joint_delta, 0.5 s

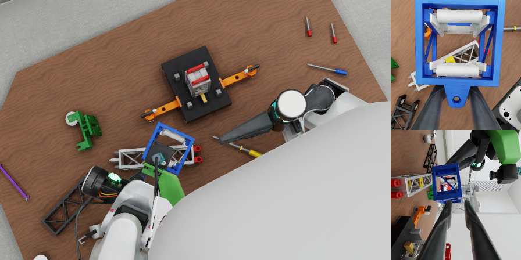R joints -20 -29 33 13 -60 -17 -61, 222 -47 130, 7 100 -4, 1 4 100, 15. L joints -14 27 -35 -23 -23 -9 60, 236 62 105, 44 -45 -78, -76 -64 -6, 20. Camera 151 45 817, 15 -8 -99, -45 -89 0

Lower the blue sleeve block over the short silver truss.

R476514516512468483497499 L492495486509502484495480
